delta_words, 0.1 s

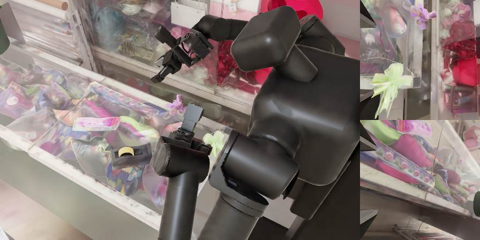R -99 798 956, -74 67 11, 14 0 99, 88. L 47 832 645, 29 69 66, 90 5 -44, 92. Camera 914, 0 75 67, 100 0 0

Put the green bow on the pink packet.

R right 0 open 1 L right 13 down 1 away 6 tipnear 1 cw 4 close 2
